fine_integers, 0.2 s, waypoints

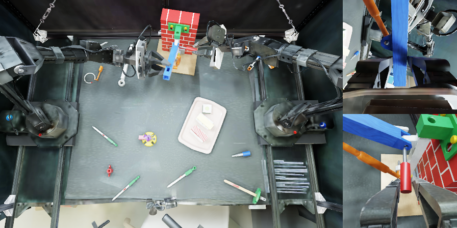R 259 -113 171, 25 83 -50, 97 -19 17, 13. L 162 -6 213, -17 -98 -1, 35 -7 94, 22. Camera -165 -10 877, 23 -1 -97, -1 -100 1
25870,-11278,17137,-17352,-15832,-11682,1342,16216,-647,21312,15850,1471,-4194,2169

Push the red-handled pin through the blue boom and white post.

26298,-11003,17552,-17190,-15904,-11846,0,16223,-650,21317,15847,1473,-4192,0
